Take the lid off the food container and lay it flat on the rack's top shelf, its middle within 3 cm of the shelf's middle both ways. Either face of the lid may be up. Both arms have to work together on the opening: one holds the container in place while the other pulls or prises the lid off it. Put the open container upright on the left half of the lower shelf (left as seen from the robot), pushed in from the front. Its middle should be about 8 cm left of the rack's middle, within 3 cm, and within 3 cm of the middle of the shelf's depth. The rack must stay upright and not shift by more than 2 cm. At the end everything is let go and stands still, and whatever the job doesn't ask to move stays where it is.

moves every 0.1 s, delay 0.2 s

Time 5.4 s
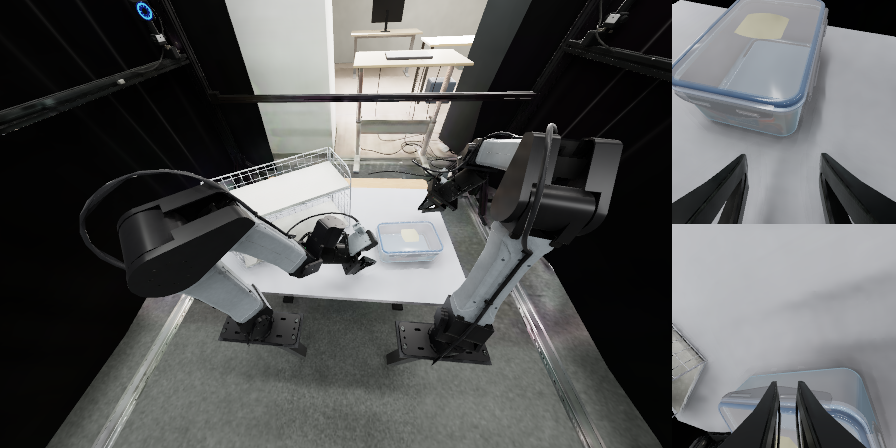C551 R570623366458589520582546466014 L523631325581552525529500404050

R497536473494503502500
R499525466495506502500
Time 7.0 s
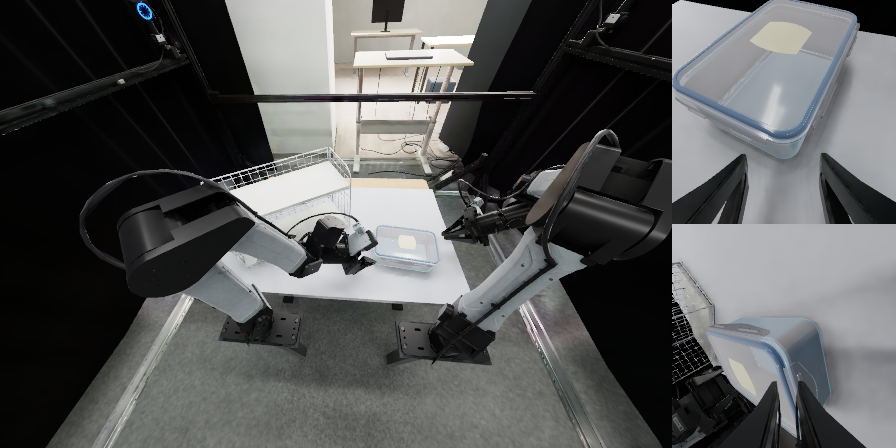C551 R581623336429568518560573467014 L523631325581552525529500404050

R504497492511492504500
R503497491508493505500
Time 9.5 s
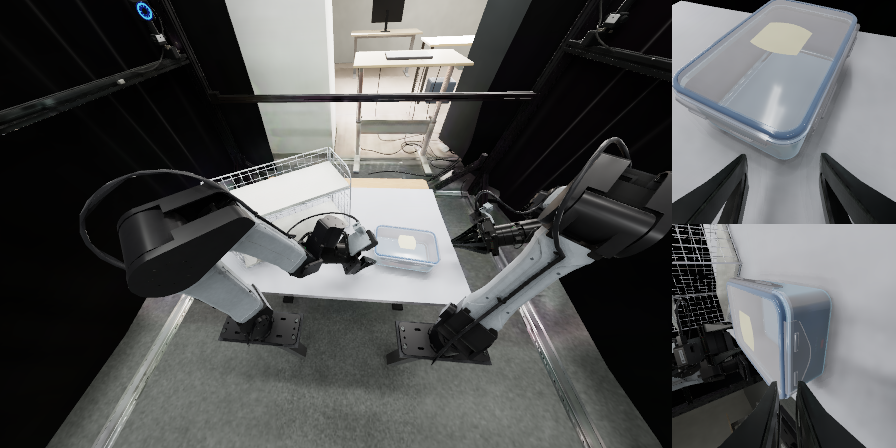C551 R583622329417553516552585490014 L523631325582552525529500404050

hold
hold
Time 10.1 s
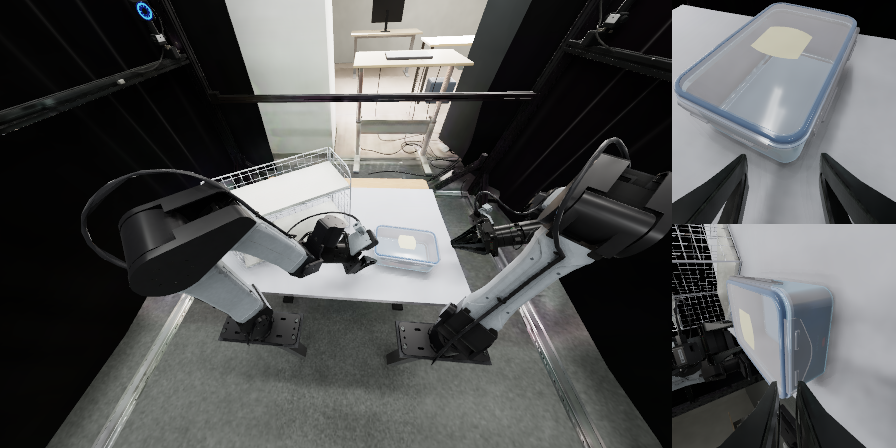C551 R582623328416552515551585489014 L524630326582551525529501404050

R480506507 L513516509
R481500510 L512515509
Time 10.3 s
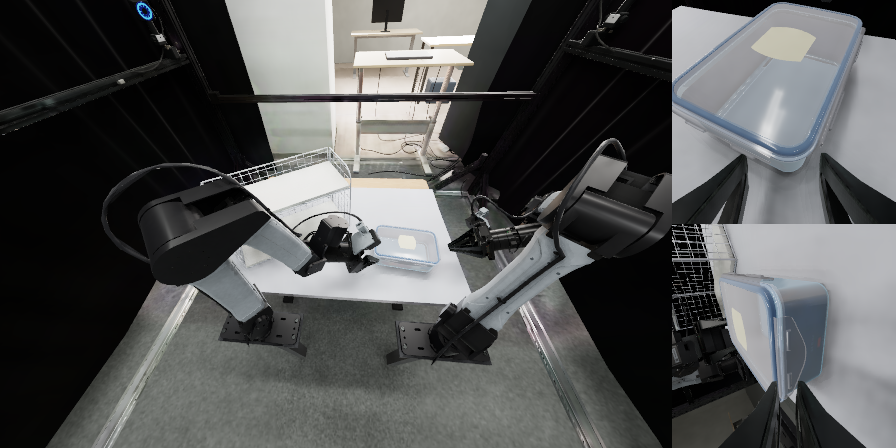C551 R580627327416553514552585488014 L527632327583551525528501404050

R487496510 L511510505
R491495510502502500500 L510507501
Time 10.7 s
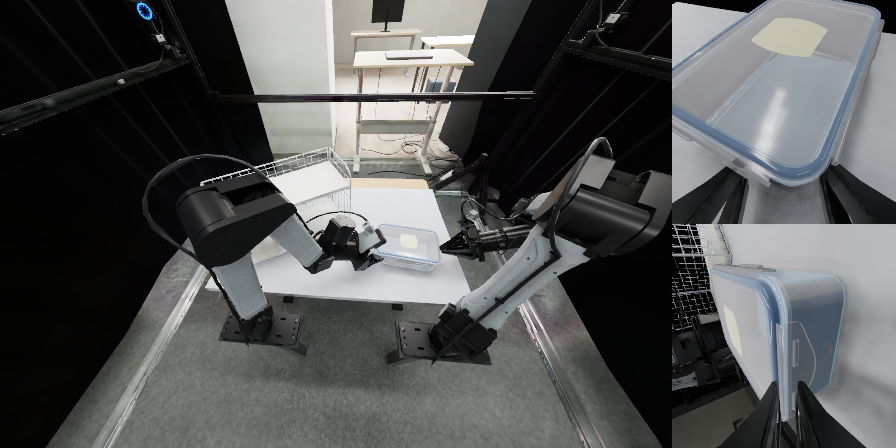C551 R577628327417554514553584488014 L530635330582551526530501404050

R489498507 L512506495
R491501506 L509507493497502500500
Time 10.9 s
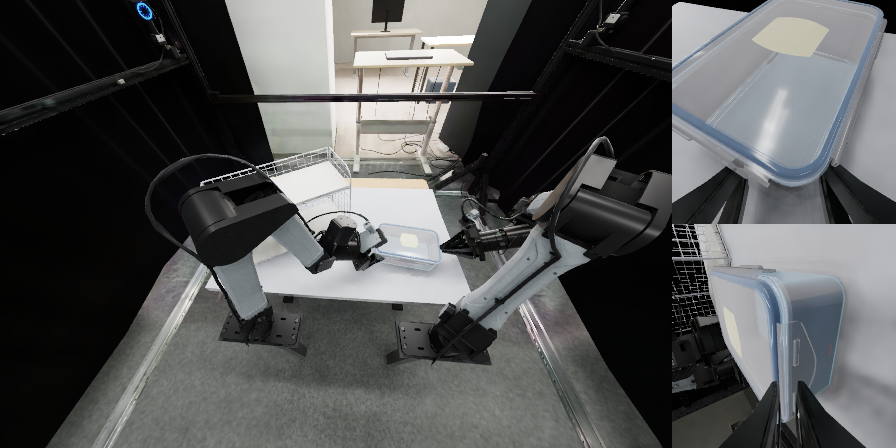C551 R576627328417554515552584488014 L532635330581552527531502405050

R490503505 L509508492497502500500
R489506505 L509509491497503500500
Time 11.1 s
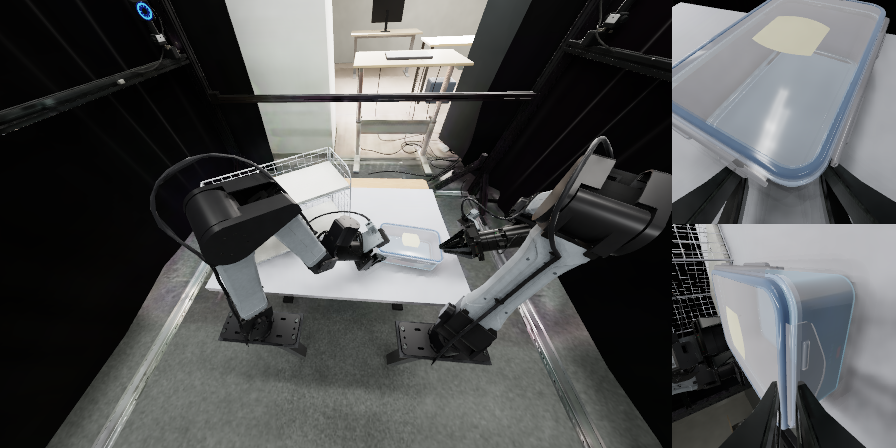C551 R576627328417554516553584488014 L532635330581551528531502405050

R488508504 L510511489497503500500
R487510503 L510512488496504501500
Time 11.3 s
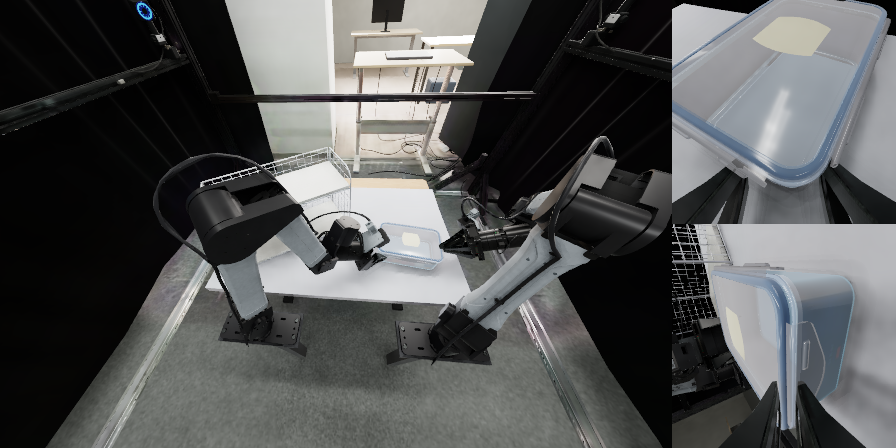C551 R577627329418555517553584488014 L532635331581551529532503405050

R486509502499498503500 L510512487496504501500
R486509501499498503500 L509511486496505501500
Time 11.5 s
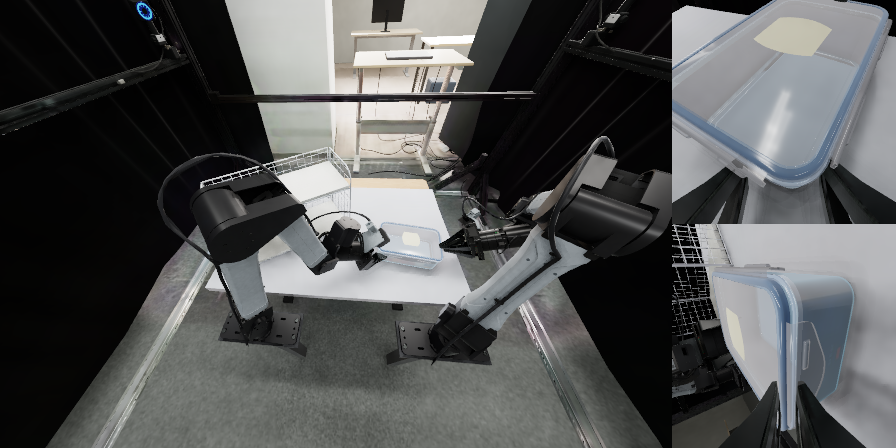C551 R577627329418554518553584489014 L533636331581550530533503406050

R486509501498497502500 L509511486495505501500
R486509501498497502500 L508511485495506502500
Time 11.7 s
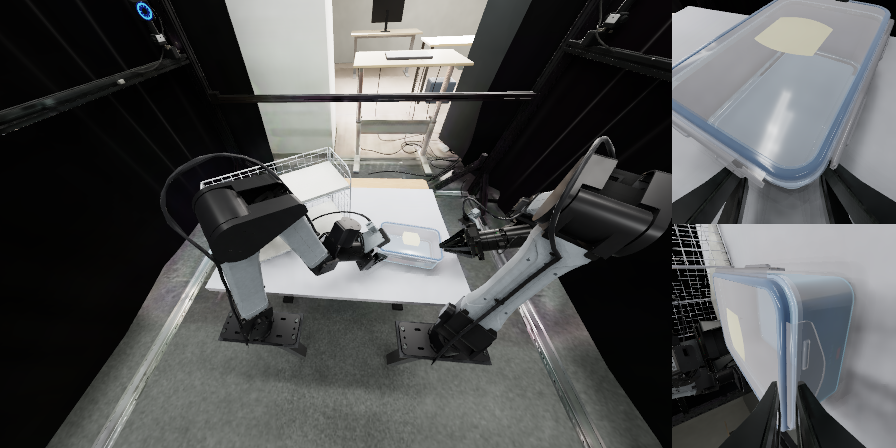C551 R577627329418554519553584488014 L533636332581550531534503406050

R486509501498497502500 L508510485495506501500
R486509500498497503500 L508510485495506501500
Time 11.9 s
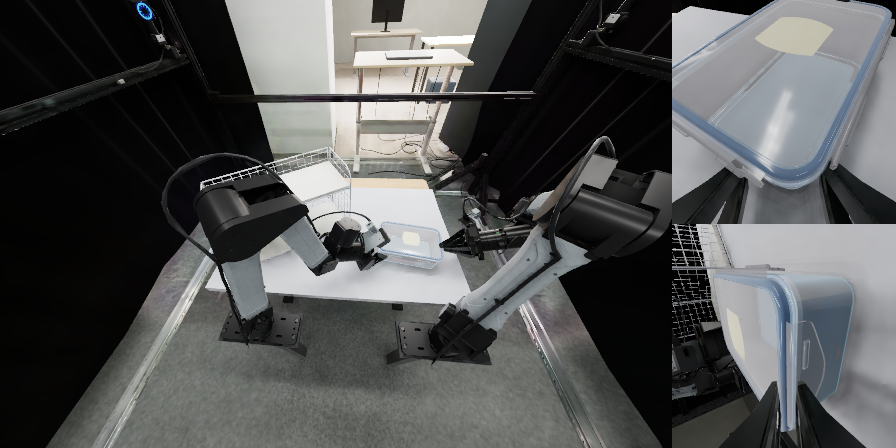C551 R577628329418554519553584488014 L533636332581550531534503406050

R486509500498497503500 L508510485495506501500
R486509500498497503500 L508510485495506501500
R485509500498497503494 L508510485495506501500
R485509500498497503494 L508510485495506501500
R485509500498497503494 L508510485495506501500
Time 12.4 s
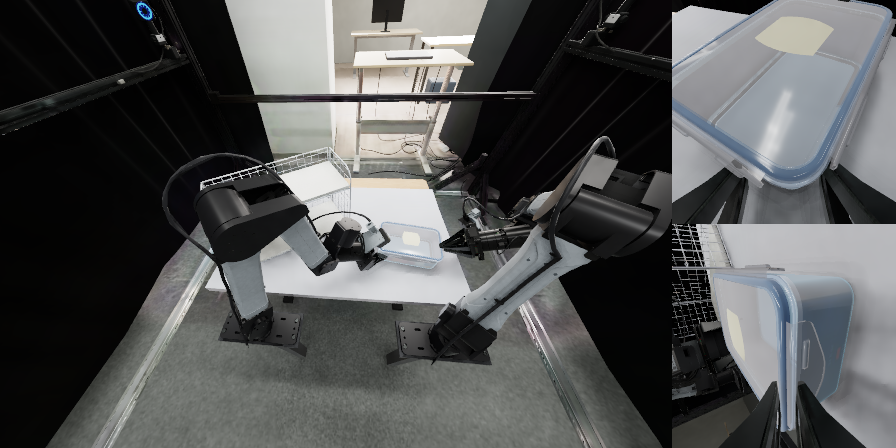C551 R577628329418554519553584488014 L533636332581550532535503406050

R486509500498496502490 L508510485495506501500
R486509500498496502490 L508510485495506501500
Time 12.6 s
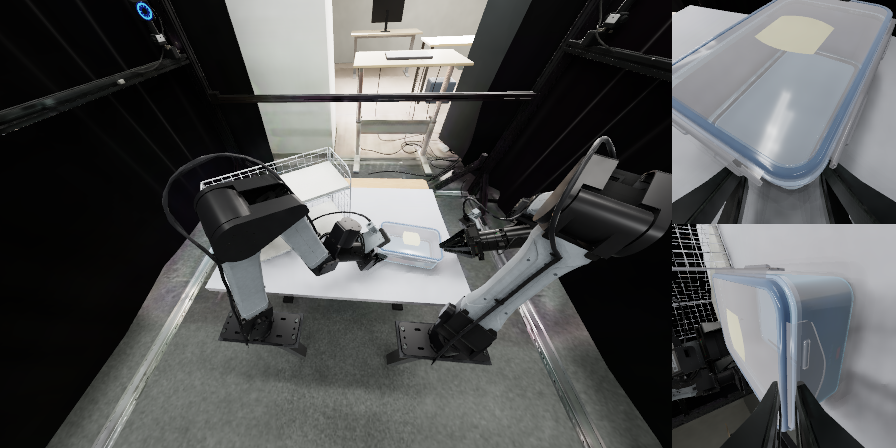C551 R577627329418554519553584488013 L533636332581550532535503406050

R485509500498496502504 L508510485495506501500
R485509500498496502500 L508510485495506501500
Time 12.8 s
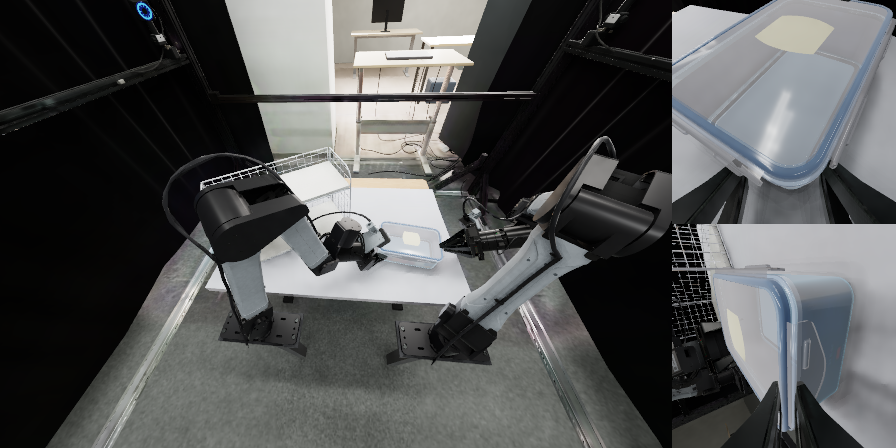C551 R577627329418554520553584488013 L533636332581550532535503406050

R485509500498496502490 L508510485495506501500
R486509500498496502490 L508510485495506501500
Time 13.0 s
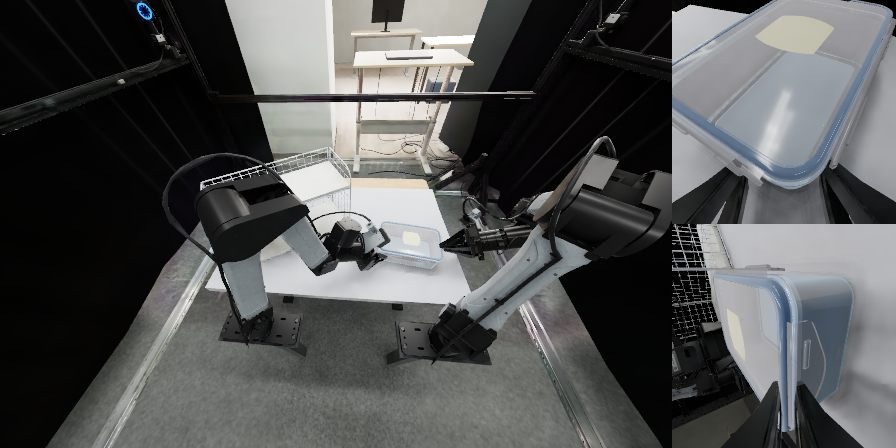C551 R577627329418554520553584488013 L533636332581550532535503406050

R485509500498496502504 L508510485496506501500
R485509500498496502500 L508510485496506501500
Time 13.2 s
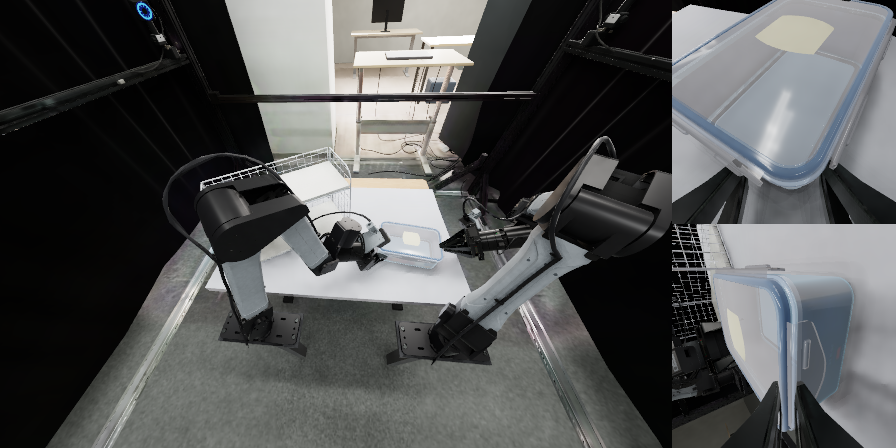C551 R577627329418554520553584488013 L533636332581550532535503406050

R485509500498496502500 L508510485495507501500
R485509500498496502490 L508510485495507501500
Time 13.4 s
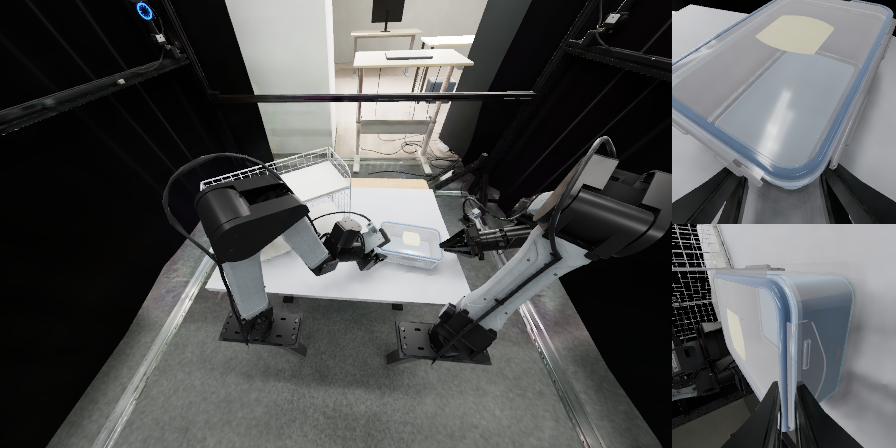C551 R577627329418554520553584488013 L533636332581550532535503406050

R485509500498496503490 L508510485495507501500
R485509500498496502490 L508511485495507501500
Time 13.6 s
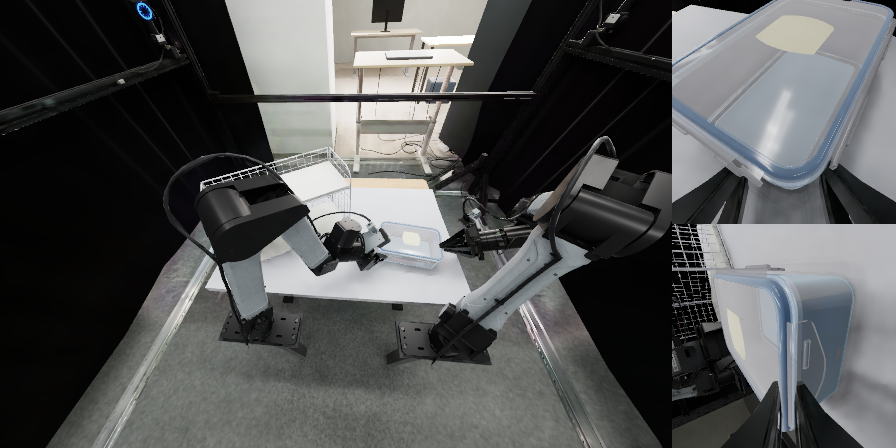C551 R577627329418554520553584488013 L533636332581550532535503406050

R485507500494496503490 L508511485495507501500
R485505500490496504490 L508512485495507501500
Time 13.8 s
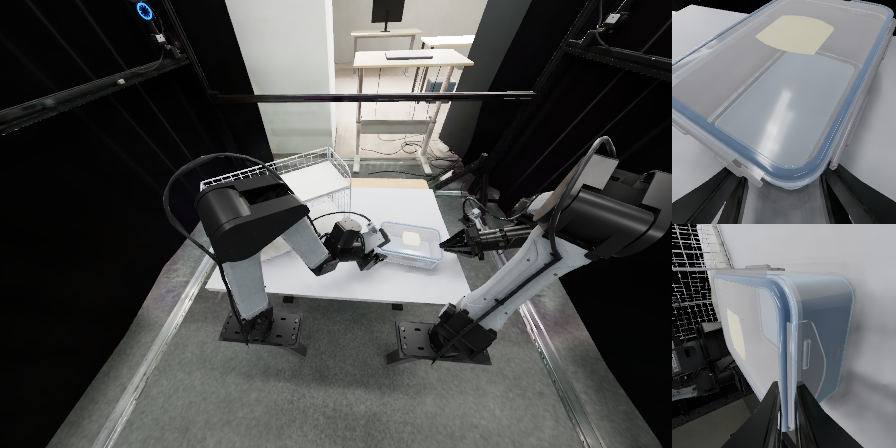C551 R577627329418554520553584488012 L533636332581550532535503406050

R486503501486496505490 L508512485495507501500
R486502501483496505490 L508513484495507501500
R486502499480497506490 L507513483495507502500
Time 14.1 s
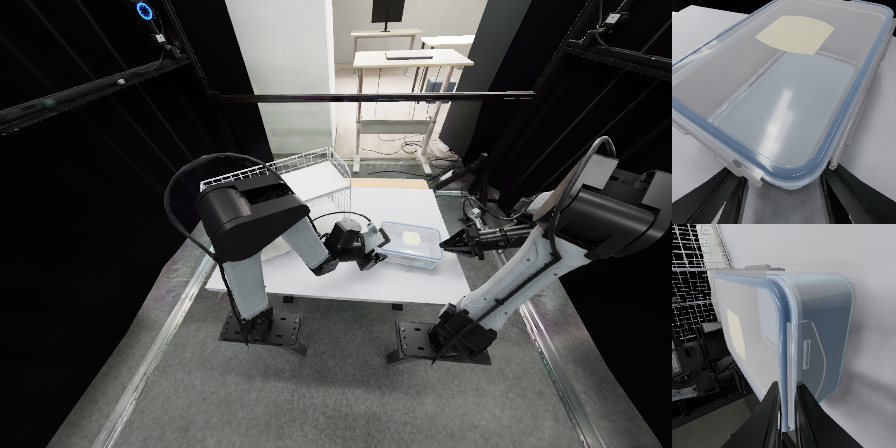C551 R577627330418554519553584487012 L533636332581550532535503407050

R485501498478498506490 L506513483495507502500
R485501497477498507490 L506513483495507502500
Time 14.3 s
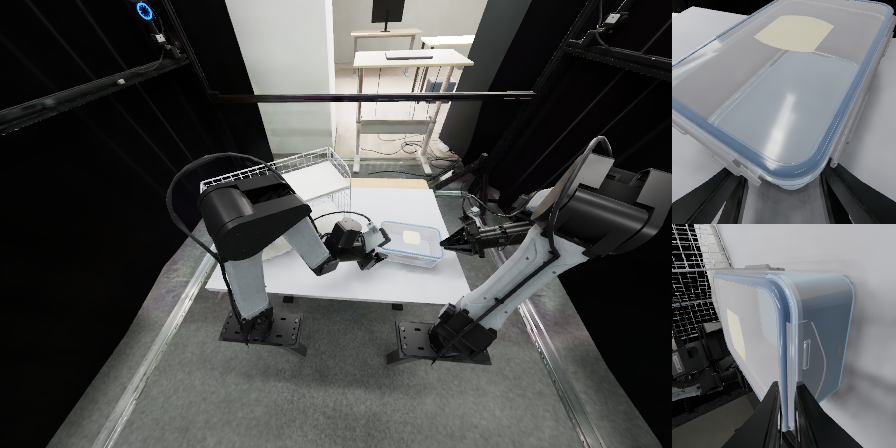C551 R577627331418554515552584484012 L533636332581549532535503407050

R485501497476498507490 L506513482495507502500
R485504497480498506490 L506513482495507502500
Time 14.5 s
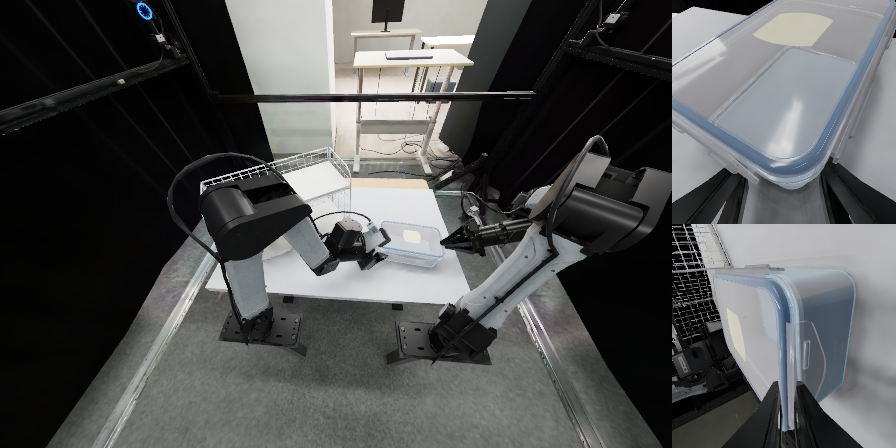C551 R577626331417554512551583479012 L533636332581549533536503407050

R486507497485498504490 L506513482495507502500
R493512501493497499490 L505512483495507502500
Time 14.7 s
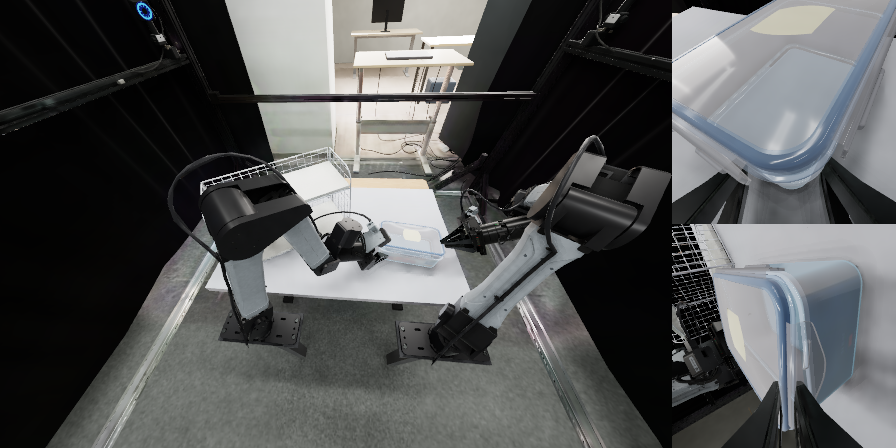C551 R575623330413549507545584469012 L534636332581549533536504407050

R494512501495496499490 L505512482495507502500
R494512501496495499490 L505512482495508502500
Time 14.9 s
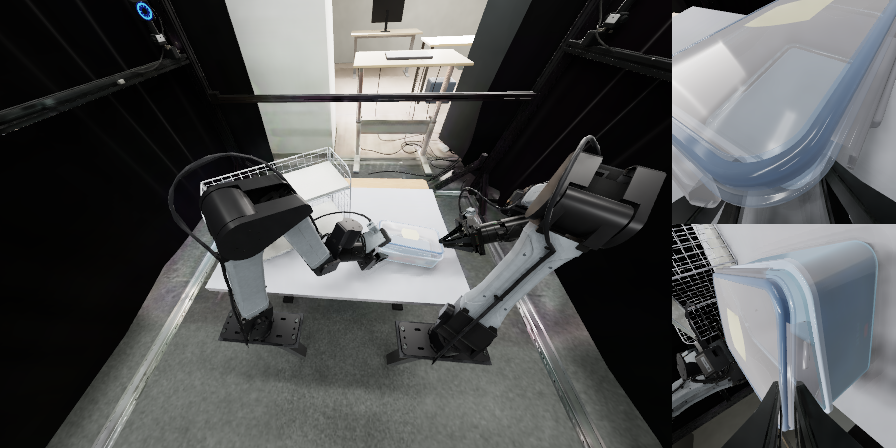C551 R575623330413549507544583466012 L534636332581549533536504407050

R494512501496495499490 L505512482495508502500
R494512501497495499490 L505512482495508502500
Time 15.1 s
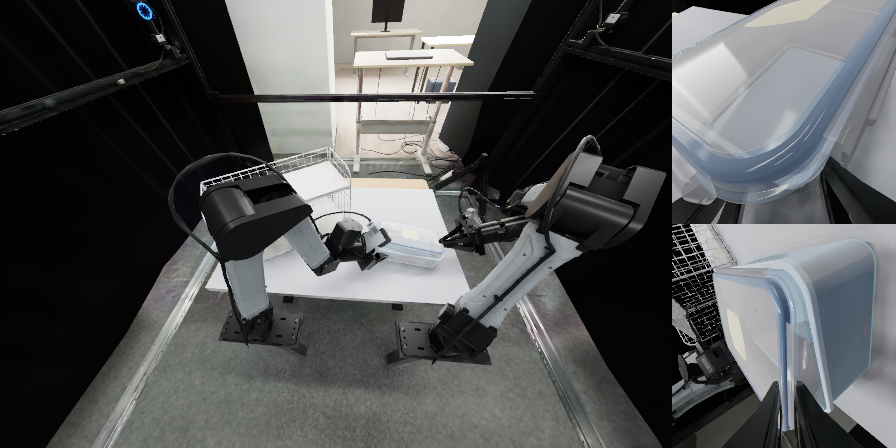C551 R575623330413549507544583465012 L534636332581549533536504407050

R494512501497495499490 L505512482495507502500
R496505500498498498490 L503510480495507502495
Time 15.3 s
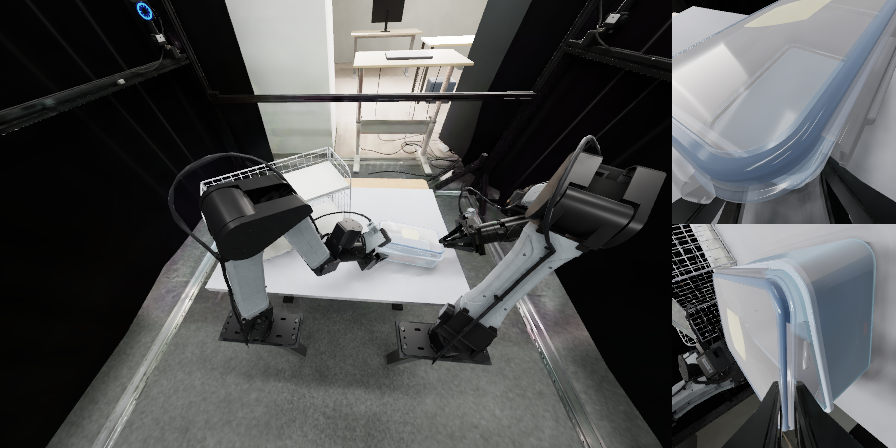C551 R575623330413549507544583465012 L534636332581549533536504407050

R499498500500502498490 L500507478495507502495
R502486500503508496490 L496504474495508502494
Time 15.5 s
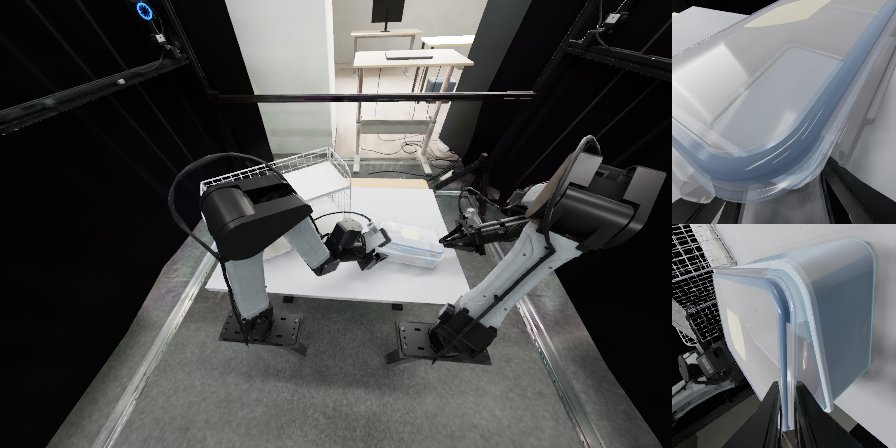C551 R575623330413549507544582464012 L534636332581549533536504407050

R506476499505513494490 L492501471495508501505
R508469502508518494490 L485496470496506501500
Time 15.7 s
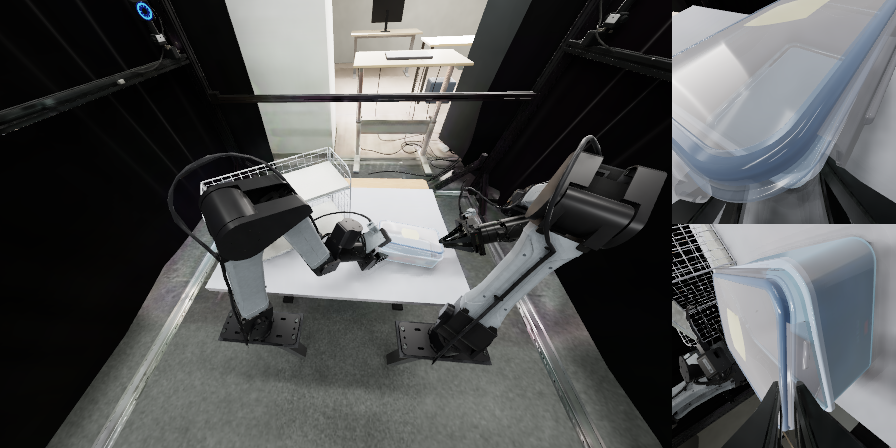C551 R574623329414550508544582464012 L534636331581550531535503406045

R508466505510521494490 L479493474496504501500
R504467508510522496490 L478491475497503501500
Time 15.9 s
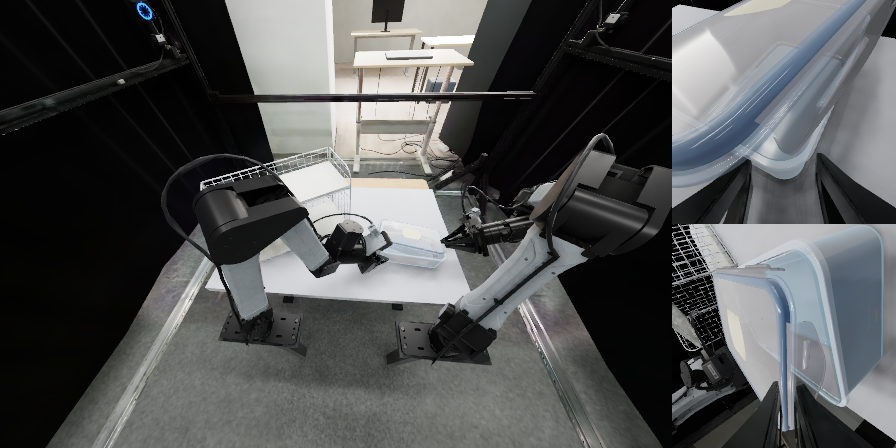C551 R576618328417554516546581463012 L533635327582550528532502405044

R503467509510523498490 L478492477497502501500
R503467509510524499490 L478494477497502502500
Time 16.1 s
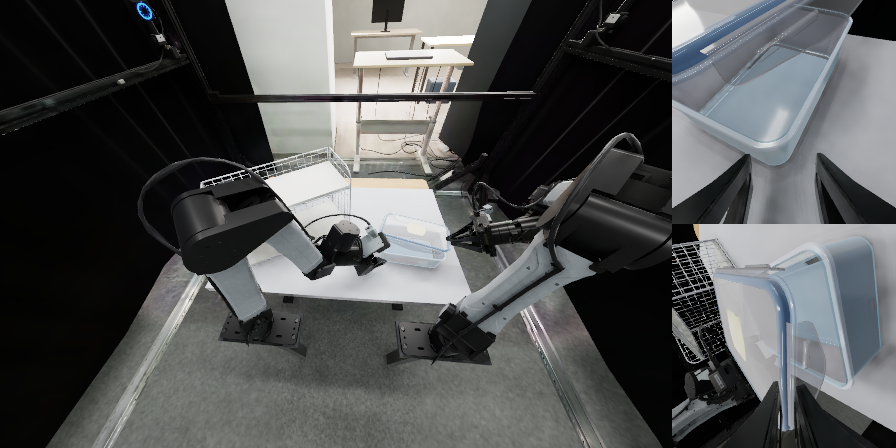C551 R577614327422557526546580462012 L530632324582550527531502405044

R503466509511524500490 L477495477497502502500
R502470509509520501490 L483499482497501501500
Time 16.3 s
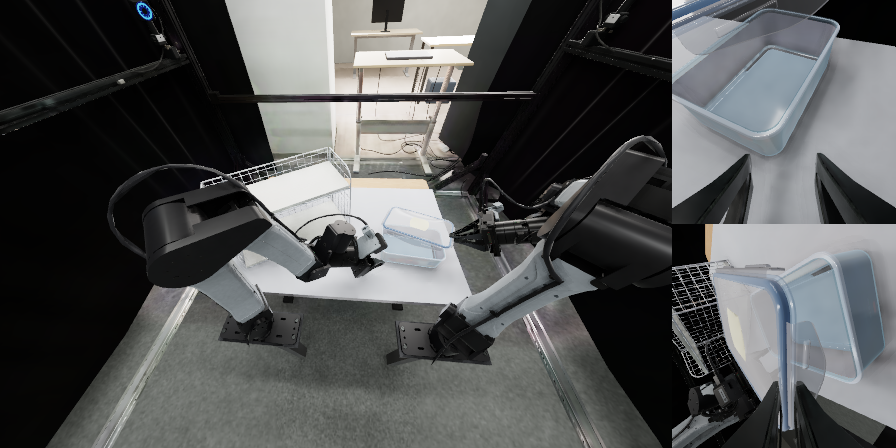C551 R578610327428558537545580461012 L527629322582550527530502405044

R501475509507515503490 L489504487497501501500
R500480508506512503490 L491511491496501503500
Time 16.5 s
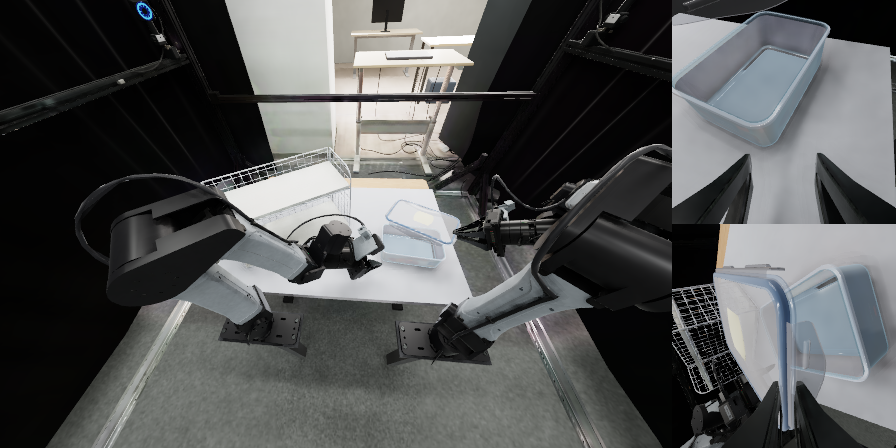C551 R578606328434558547543581460012 L525626320583549527530502405044

R501483507506510503490 L491512492496501503500
R501482507507510502490 L491512492497501503500
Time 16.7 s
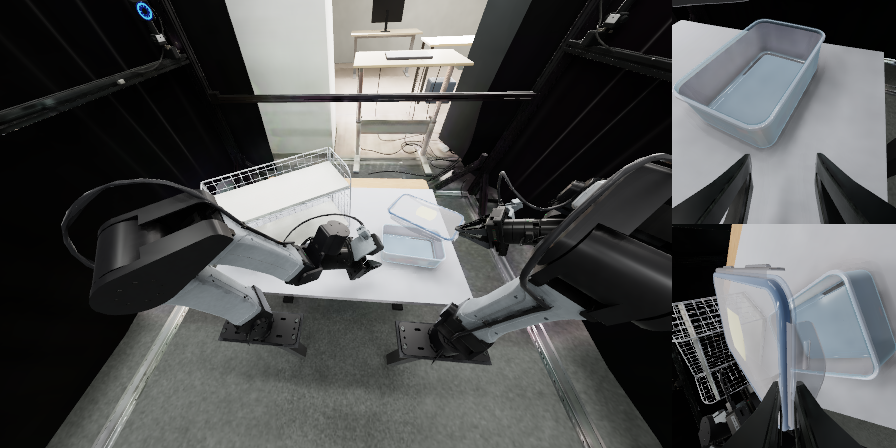C551 R578604328437558551541581459012 L525626319583549527530502404044

R501483507507509502490 L491511492497501503500
R500485507506506502490 L493508493497500502500
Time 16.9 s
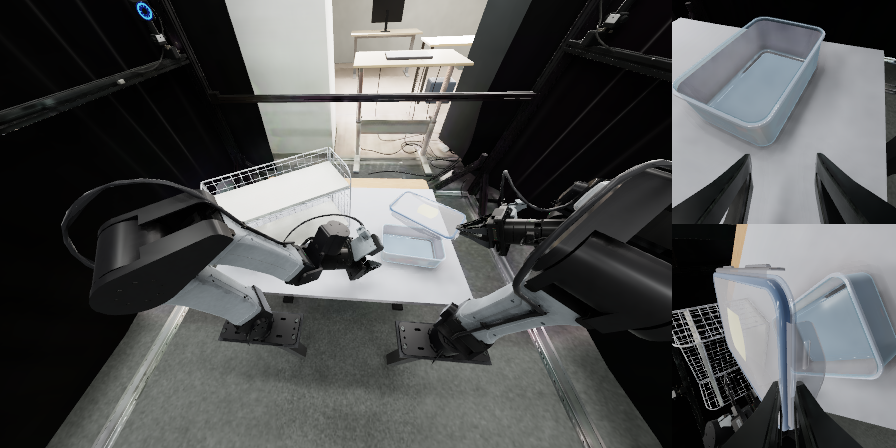C551 R579603328439558555539582458012 L525627319583550526530501404044

R499488506505504503490 L497504496
R500490506505503502490 L499501498
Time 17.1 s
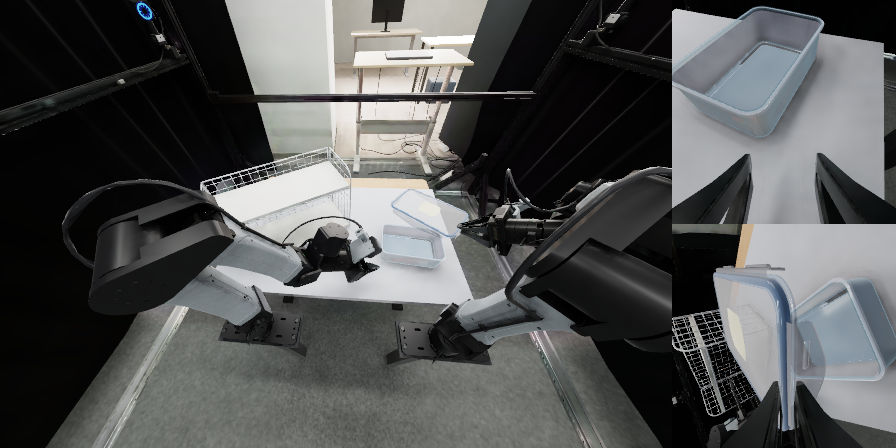C551 R578602328441557557538582457012 L524629318582552525529501404044

R500491506505502502490
R500491506505502501490
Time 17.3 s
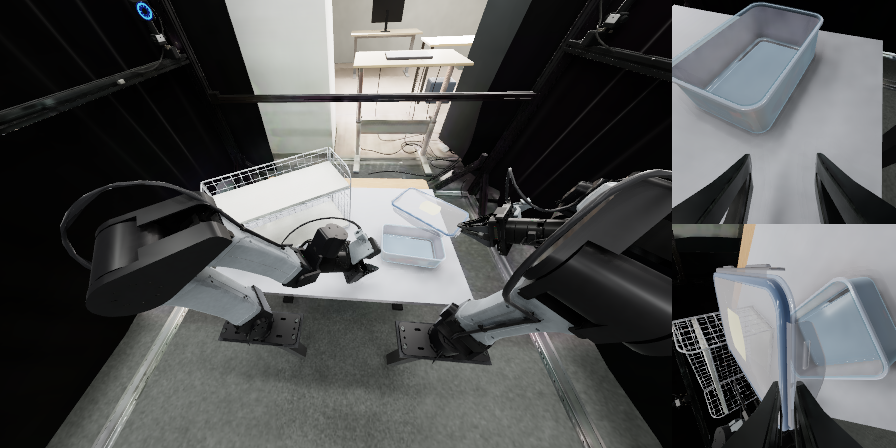C551 R578601328441557557537582457012 L523629318582552525530500404044

R500491506505502501490
R500492505505501501490
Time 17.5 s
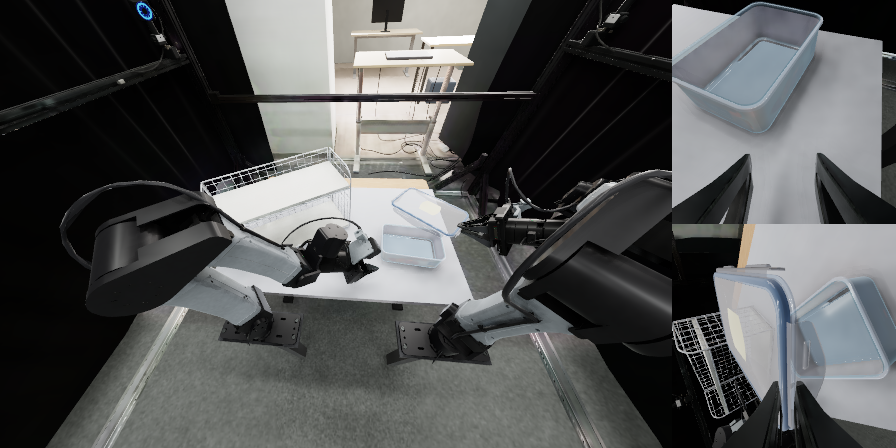C551 R578601328442557558537582457012 L523629318582552525530500404044

R500494504503501501490
R500497503
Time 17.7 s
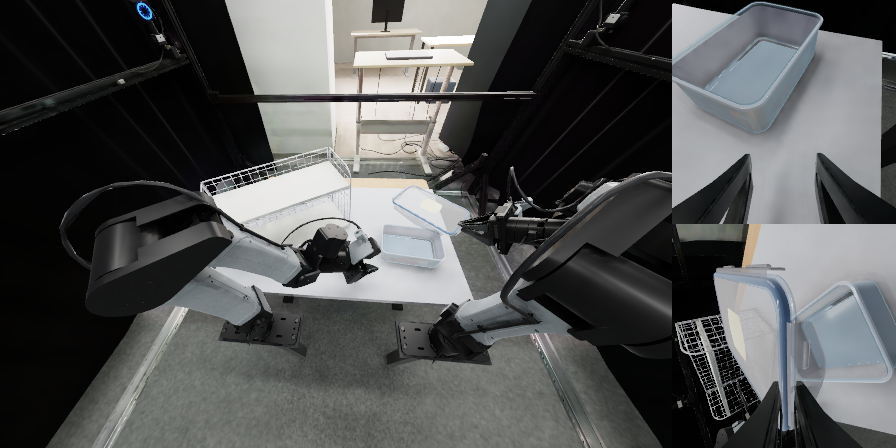C551 R578600329442555560536584458012 L523629317582552525530500405044

R500499501
hold
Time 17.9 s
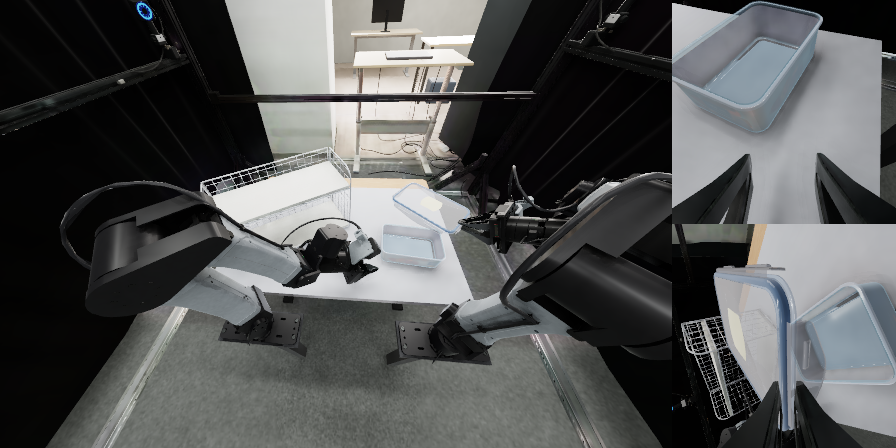C551 R579599330442554561535584459012 L523629317582552525530499404044

hold
hold
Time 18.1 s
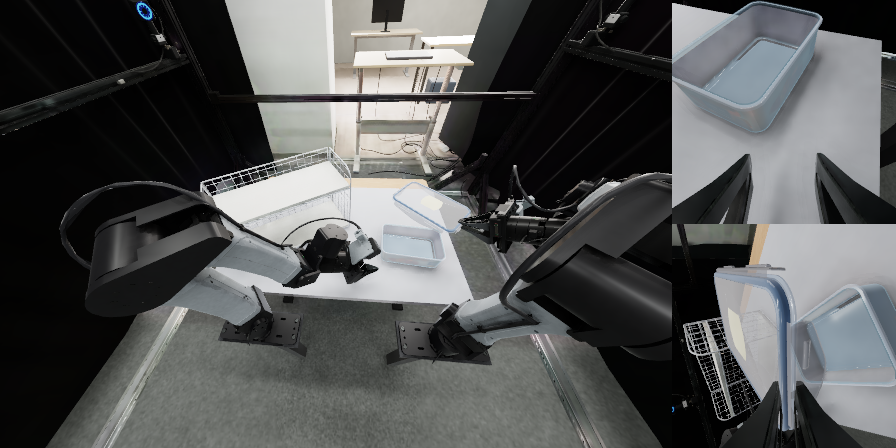C551 R579599330442554561535584459012 L523629317582552525530499404044

hold
R488491501501496500490
R476483502503492501490
R467475503504489501490
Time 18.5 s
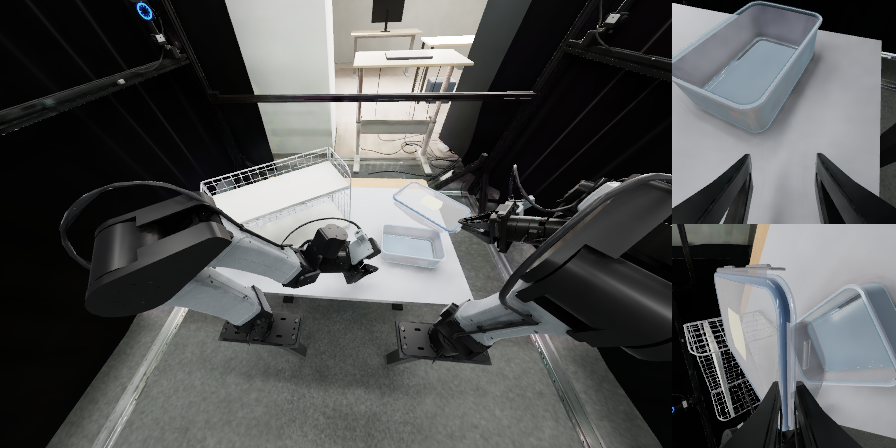C551 R578599330442554562535584460012 L523629317582552525530499404044

R464471505506487500490
R465469506507487499490
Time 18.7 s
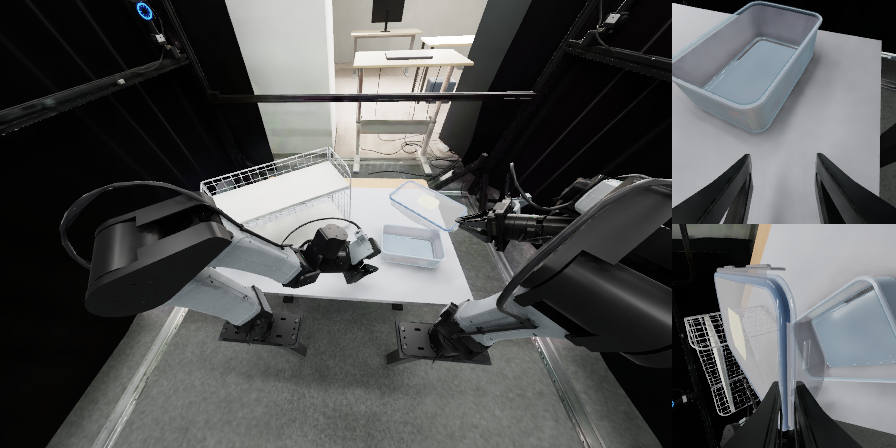C551 R573596329438552558536585462012 L523629317582552525530499404044

R477476506505492500490
R476477506504492500490
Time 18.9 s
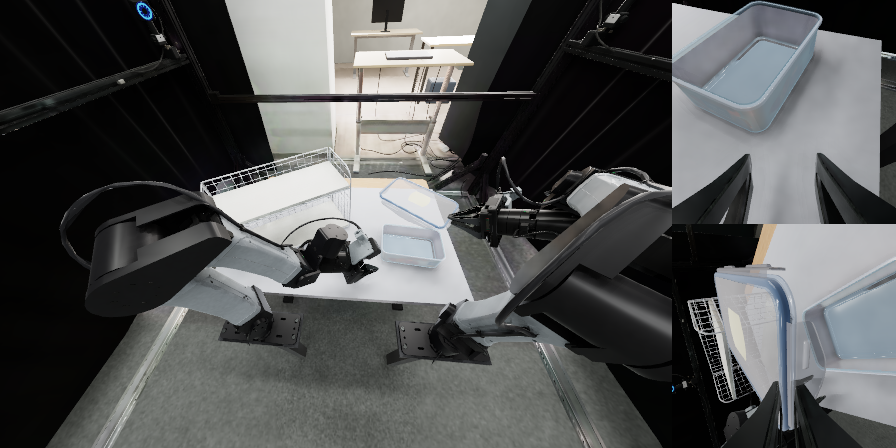C551 R566592330434551555540586469012 L523629317582552525530499404044

R471476506503491501490
R464472507504489500490
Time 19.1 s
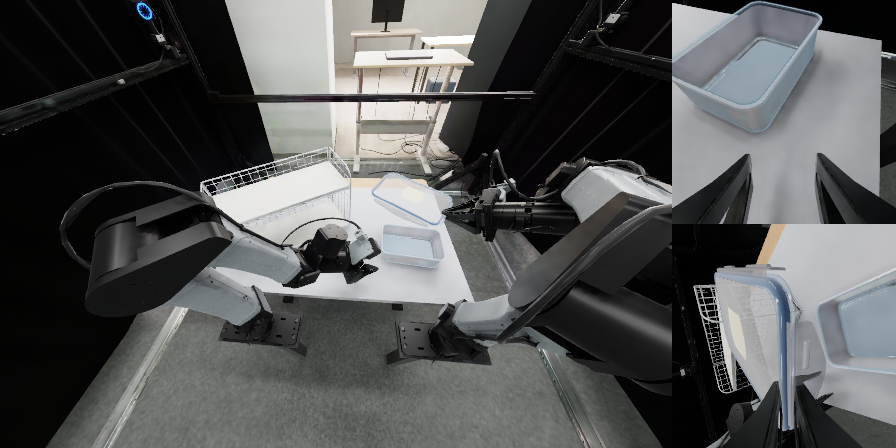C551 R563590331432550553541587472012 L523629317582552525530499404044

R475476506503493500490
R475478507502493500490 L501499500501501501506
